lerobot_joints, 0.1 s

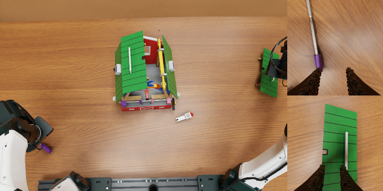R joints -32 117 81 -25 -6 -15, 427 -502 87, 47 -19 -86, -28 -96 7, 21. L joints 36 74 41 -43 -4 -12, 188 403 84, 15 19 -97, 75 -66 -1, 37. Camera 67 33 789, 35 0 -94, -2 -100 0
{"right_j1.pos": -31.6, "right_j2.pos": 116.5, "right_j3.pos": 81.4, "right_j4.pos": -24.6, "right_j5.pos": -5.7, "right_j6.pos": -15.4, "right_grip.pos": 21, "left_j1.pos": 35.9, "left_j2.pos": 74.0, "left_j3.pos": 40.6, "left_j4.pos": -43.3, "left_j5.pos": -4.2, "left_j6.pos": -11.9, "left_grip.pos": 38}

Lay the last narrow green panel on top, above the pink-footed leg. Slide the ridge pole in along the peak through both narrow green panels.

{"right_j1.pos": -33.6, "right_j2.pos": 118.1, "right_j3.pos": 82.6, "right_j4.pos": -24.0, "right_j5.pos": -5.2, "right_j6.pos": -16.8, "right_grip.pos": 20, "left_j1.pos": 41.1, "left_j2.pos": 70.9, "left_j3.pos": 35.4, "left_j4.pos": -41.6, "left_j5.pos": -2.8, "left_j6.pos": -9.5, "left_grip.pos": 38}
